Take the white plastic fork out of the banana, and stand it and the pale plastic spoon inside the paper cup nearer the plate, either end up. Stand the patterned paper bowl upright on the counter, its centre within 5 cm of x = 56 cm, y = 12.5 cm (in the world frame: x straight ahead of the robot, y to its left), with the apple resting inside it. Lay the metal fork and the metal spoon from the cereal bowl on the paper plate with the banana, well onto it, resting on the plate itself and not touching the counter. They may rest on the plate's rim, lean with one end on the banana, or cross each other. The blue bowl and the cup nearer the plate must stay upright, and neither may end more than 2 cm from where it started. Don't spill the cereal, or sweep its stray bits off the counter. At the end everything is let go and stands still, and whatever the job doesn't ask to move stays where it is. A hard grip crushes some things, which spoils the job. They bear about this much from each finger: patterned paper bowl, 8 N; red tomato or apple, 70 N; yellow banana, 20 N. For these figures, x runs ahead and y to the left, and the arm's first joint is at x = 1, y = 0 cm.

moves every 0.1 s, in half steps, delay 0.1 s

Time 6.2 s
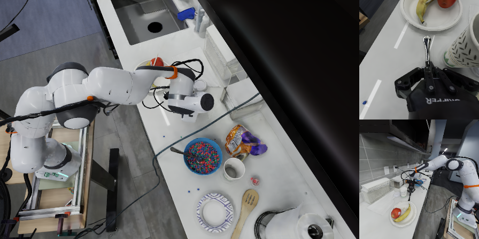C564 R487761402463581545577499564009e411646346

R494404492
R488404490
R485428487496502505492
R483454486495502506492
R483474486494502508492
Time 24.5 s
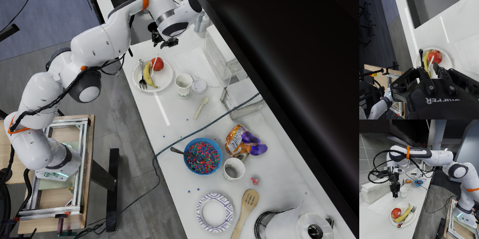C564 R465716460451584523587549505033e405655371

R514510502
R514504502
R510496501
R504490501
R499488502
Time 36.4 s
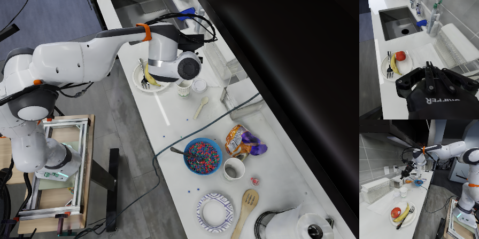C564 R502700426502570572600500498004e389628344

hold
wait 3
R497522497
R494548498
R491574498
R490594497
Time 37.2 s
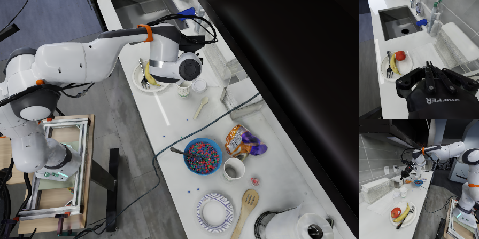C564 R502703426501569572600501498004e390629344

R493604496
R491606498
R493592499
R493578499
R493568499
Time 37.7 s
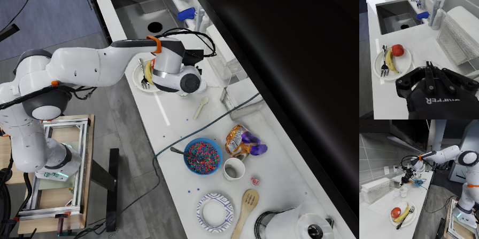C564 R502721426500569572600502498004e395632346

R493556496
R493548496
R493532496
R493518496
R493506496
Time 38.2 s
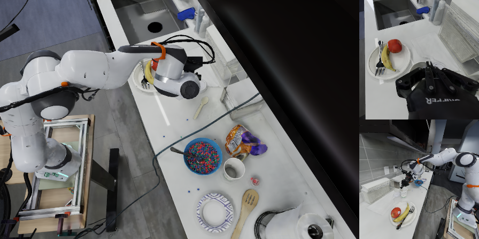C564 R502730426500569572600502498004e398635347

R493502496
R490502497498500496527
R490502497498500499527
R490498497498500499524
R491496495500500500514
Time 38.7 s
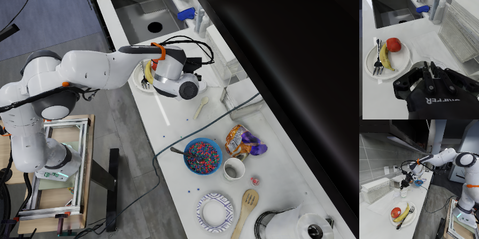C564 R502732427501570572600501498021e398635347

R493474486
R495452478
R495418472
R490394468
R486396470
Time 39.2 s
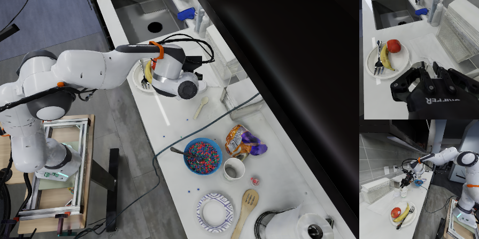C564 R503725425503569573600498497031e396633346

R484410473495498506500
R484448481494500508500
R486478488494500508500
R488502490495500509500
R489510491495498509500
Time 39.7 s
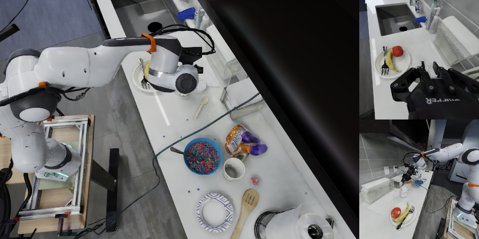C564 R502711422504568573600497497031e390628343

R489510491495498509500
R492506494494498508500
R495504493495500506500
hold
hold
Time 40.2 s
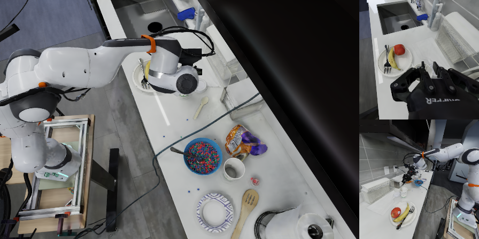C564 R500712421502570572600500498031e390628343

R502496504
R505496504
R505496504
R504498501
hold
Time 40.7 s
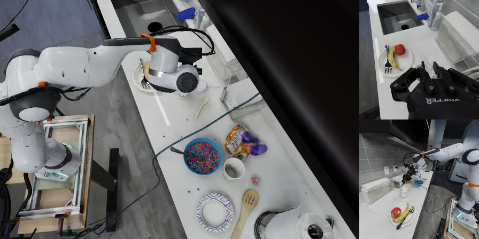C564 R500712421502570571600500497031e390628343

hold
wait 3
R508516491496504502500e504504501
R521548463486516507500e513508500
R539592426475532510500e521512500
R559630387466548513500e530518499
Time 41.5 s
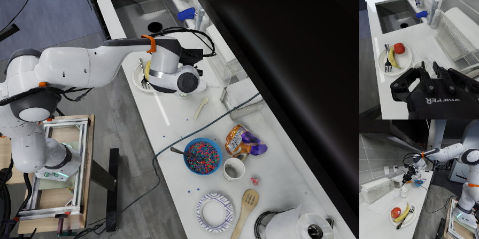C564 R502714418502573569600503494031e391629343

R566654361458560512500e535522499
R562656350458564509500e537524497
R551638360464562506500e532522496
R538608385470552501500e525518495
R523570420480538499500e515510497
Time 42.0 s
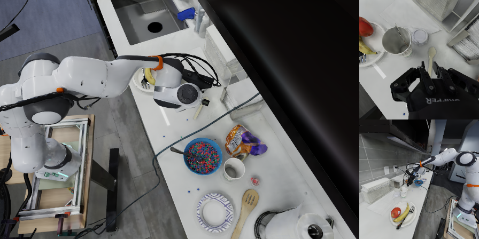C564 R514741393517588544591504458031e397633343

R509534458490522497500e505502497
R501510483497512497500
R498500493500506497500
R497498495
R497498495
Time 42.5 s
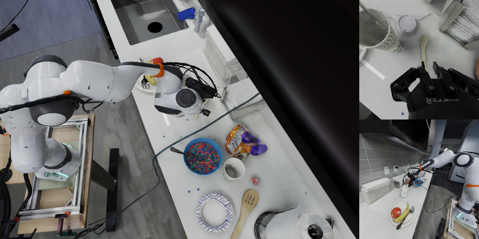C564 R516748386521591536585502447031e400635343

R497498495
R495498496
R491498498
R492496501
R492494501
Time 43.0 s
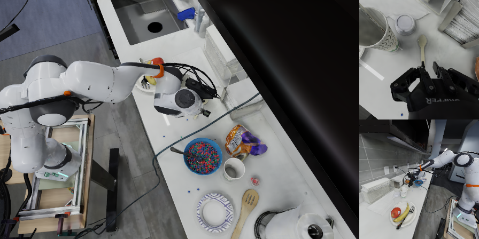C564 R517748385522591536584500446031e400635343

R494494500
R496496499
hold
hold
hold
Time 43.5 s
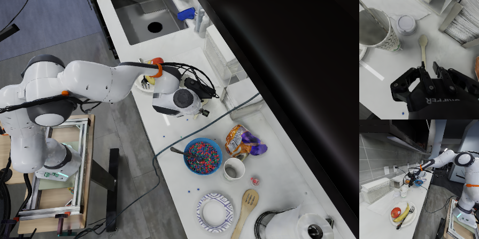C564 R516747385522591536584500446031e399634342

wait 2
R498518506498494499500
R491536511498488499500
R492560509498488499500
R499578504501490498500
R507580501501494498500
R512572502
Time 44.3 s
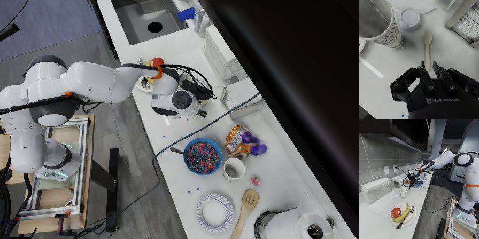C564 R513754386521591535587500450031e400635343

R515558505
R515544507
R516528509
R516516509
R516512509
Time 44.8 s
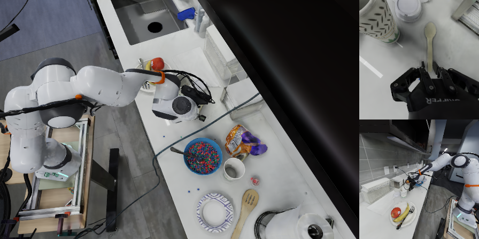C564 R512762385520592535587500450031e404639343

R516512509
R515514507504498498470
R515516507504498498470
R515516507504498498473
R510518506503498500484
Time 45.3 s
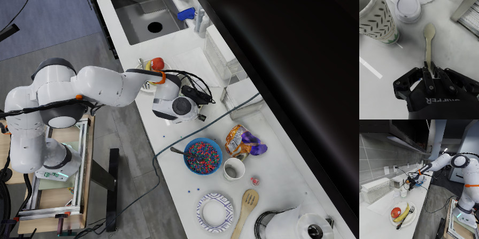C564 R513762385521591536587499451016e404639343

R509518505500498500486
R507518504500500500486
R506490502500500500486
R506464502
R502426501
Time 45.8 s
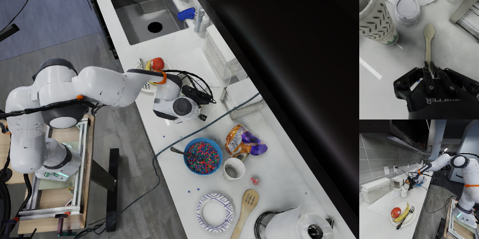C564 R514762386522591537587499451015e404639343

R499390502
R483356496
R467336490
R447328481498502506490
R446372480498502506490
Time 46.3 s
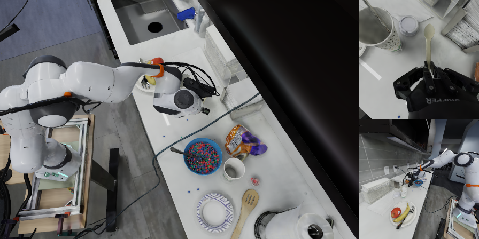C564 R516745387523590538588498452014e399634342

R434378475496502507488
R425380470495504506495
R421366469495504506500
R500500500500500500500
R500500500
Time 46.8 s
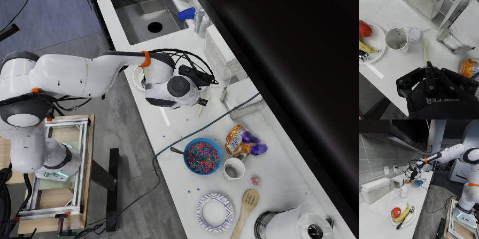C564 R511723386523589539588498453000e388626339

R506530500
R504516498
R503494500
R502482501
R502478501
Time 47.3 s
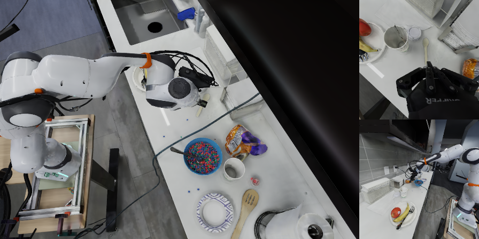C564 R512727386521590539588499453000e389627339

R500480500
R498484499
R496488499
R494492498
R491494498
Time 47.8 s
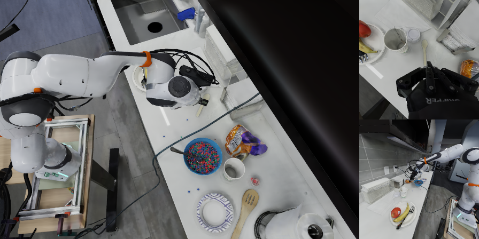C564 R513725386523589539588498453000e388627339

R491498498
R491502498
R491504498
R491504498
R491502498
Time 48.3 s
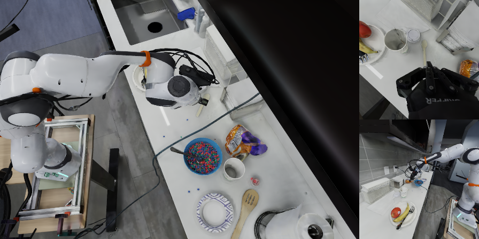C564 R513724386523589539588498453000e388627339

R493500499
R496500499
hold
hold
hold
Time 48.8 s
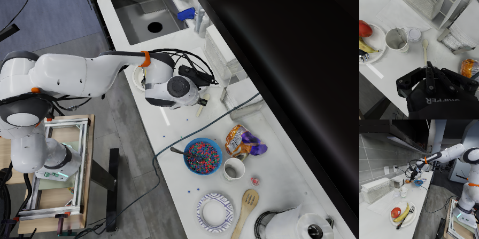C564 R511725386522589539588498453000e387626339

hold
R508522506499500502526
R515544513499498502526
R526570519496498502522
R536592526496496502513
R542584525
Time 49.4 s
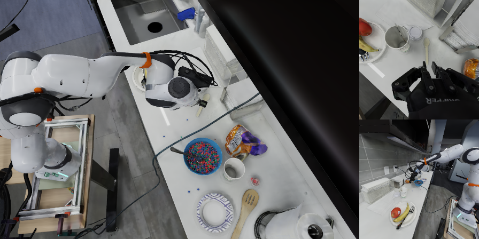C564 R510729386520590538588500453025e389627340

R553586530497496497500
R559588532497494497500
R556574530498494496500
R553578527498494496500
R550582524497494495500
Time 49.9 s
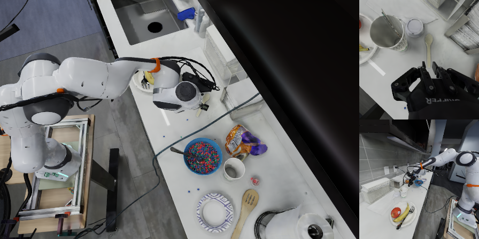C564 R513744389517592536589502454027e398634343

R546586520500496494500
R541588517501496493500
R537576516501496493500
R535562511501496493500
R533548510501496493500
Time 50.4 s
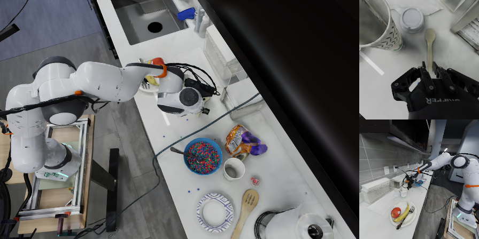C564 R515757391516592535589502455027e404640346

R531538510502498494500
R529528509502498494500
R529520509502498494500
R526520506502496494500
R526520506502496494500
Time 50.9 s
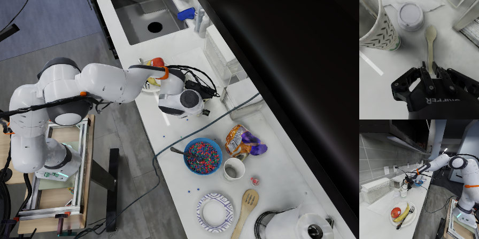C564 R516761391516592535589501455027e407642346

R526520506502498494500
R525520508501498496500
R522522505501498496474
R515524505500498497474
R506522502500498500477
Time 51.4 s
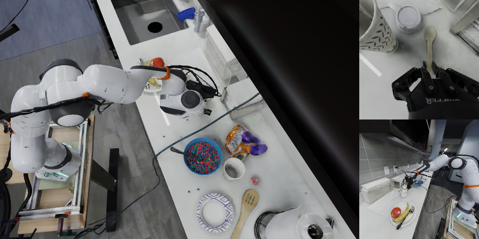C564 R519761392519591536590499456018e408643346

R496524505499498502488
R493524502
R492524501
R492510501
R492494501
R492474501
R492452501
R489418501
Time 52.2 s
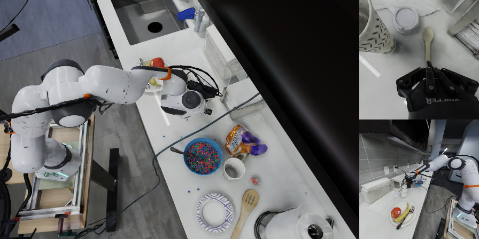C564 R521760392520591537590498456000e408643346

R483386499
R468358491
R455344482496502505500
R437340475495502506500
R424342469495504506500
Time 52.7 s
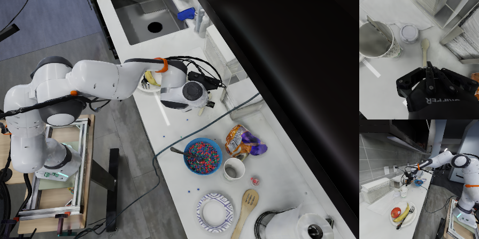C564 R521742393520590539591498458000e402637344

R412348464495504506500
R408352463495504506500
R403356462494504508500
R405360464494504508500
R414382466495506506500
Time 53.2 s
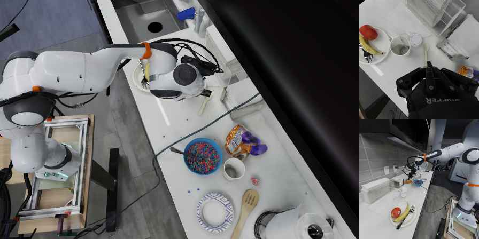C564 R513714391520590539591498459000e388627340

R425404468493506505500
R440444472493506505500
R453476475492506506500
R462496480494506508500
R469504481495506506500
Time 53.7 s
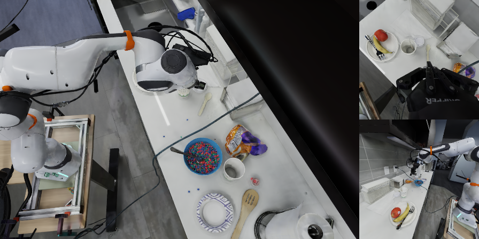C564 R507699389520590539591498458000e378622336

R470502483495504506500
R473498482495504506500
R475494486495504503500
R481490492
R485492495
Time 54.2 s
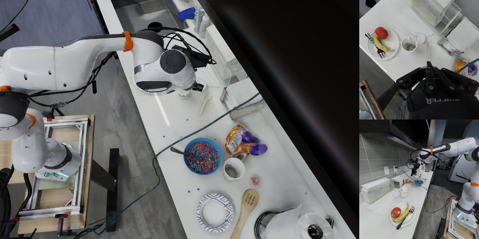C564 R504700387518591536590499457000e377621336

R491496498
hold
R503504500
R506504500
R506504502
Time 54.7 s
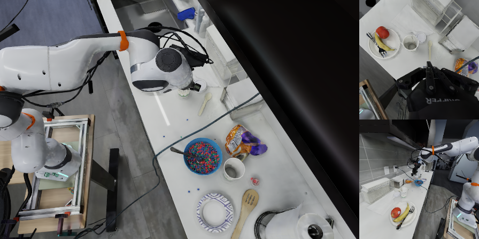C564 R502699386518592536590499456000e374621336

R507502501
R507502501
R507502501
R509502502
R507502501
R518526507500500500524
R528548511500500500524
R538572517500500500520
R547586522501498498511
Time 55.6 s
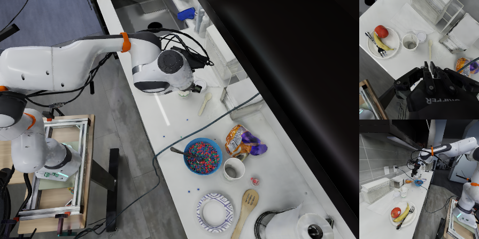C564 R503703386517592535590500456019e376621336

R547582525
R549580529
R551578530505498497500
R549570532505498497500
R549572532505498497500
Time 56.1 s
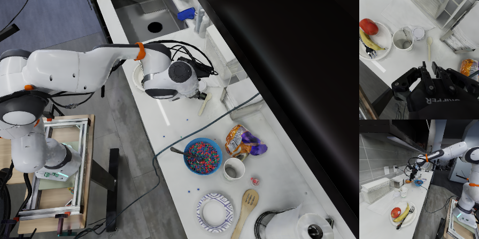C564 R509720388517593533590500456025e386626340

R551574533505496497500
R549570532505496497500
R552574531505496497500
R553578530505498497500
R552574531505498497500
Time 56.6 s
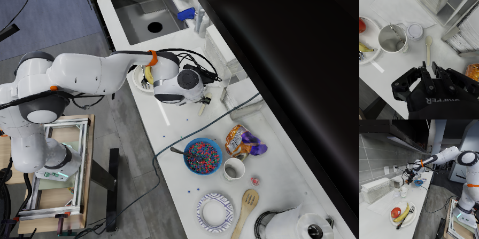C564 R515735391516593532590499456025e396632343

R549578529505498497500
R545578528507498498500
R537562524507498498500
R528554519508498497500
R524546515507498495500
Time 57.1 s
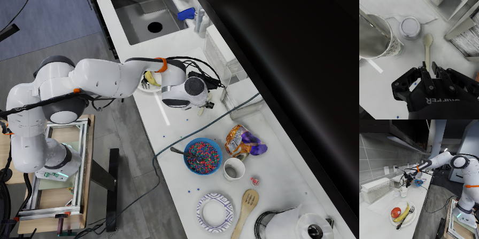C564 R520750393516594532590500457025e405640347

R518540513508498497500
R517532511508500497500
R515526510508500497500
R515520510508500497500
R513516509507498498500
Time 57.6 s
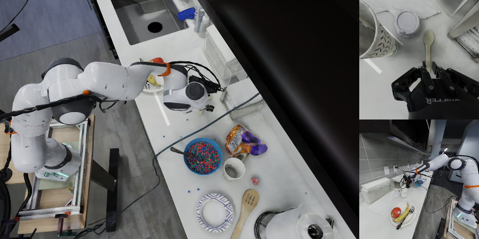C564 R521758394516593532590499457025e408644348

R513510509507498498500
R513510509508500497500
R513512509508500497500
R512514508508500497500
R512512508505500497500
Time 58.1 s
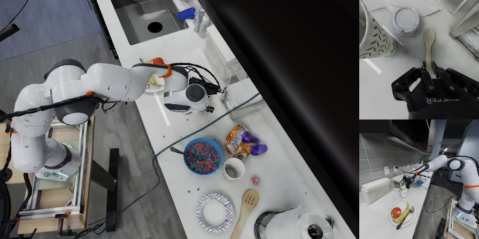C564 R521761394516593532590499457025e409646348

R512506508505500497500
R511502509507498498500
R509502508507498498500
R509502508507498498500
R509502505
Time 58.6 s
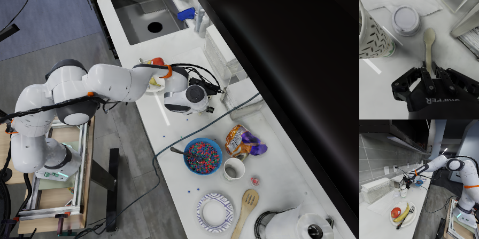C564 R522762395516593533590499457025e410646348

R507502504
R504502501
hold
hold
hold
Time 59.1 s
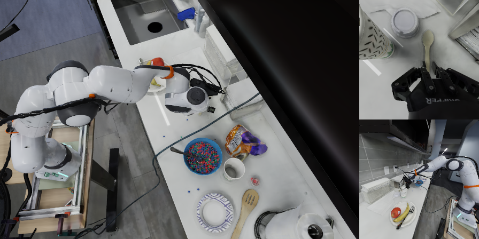C564 R523762395517592535590500457025e411647348

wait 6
R497500500
R497496500
R497496500500500500476
R497496500500500500476
R497498500500500500479
R497498500500500500486
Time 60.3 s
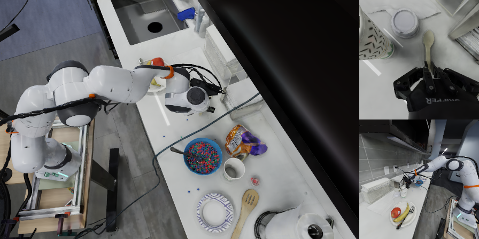C564 R523762395517592535590499457015e411647348

R497498500500500500486
R497498500500500500486
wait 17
R498486499
R498476499
R498458499
R501444498
R500418497
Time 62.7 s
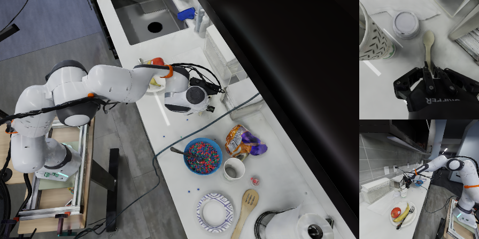C564 R523760396518592536591499458015e410646347

R497400495
R489384491
R485376487496504505490
R474372481493504505490
R464370474493504505490
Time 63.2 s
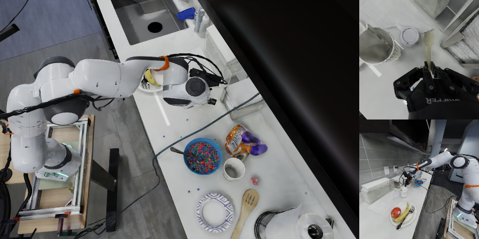C564 R523742397519591538591499459015e404639346

R457370471493504505490
R452370470493504505490
R451370468493504505490
R451372468493504505490
R456388468493504505490
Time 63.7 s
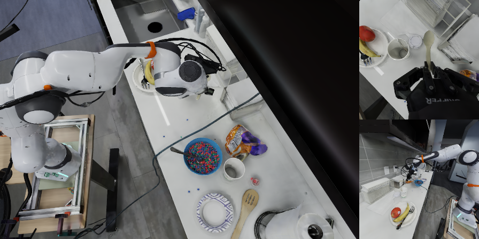C564 R516718395518591538591499459015e392630342

R463406469493506505490
R477444475492506503490
R487472478492506503490
R496494483492506503490
R500502484493506505490
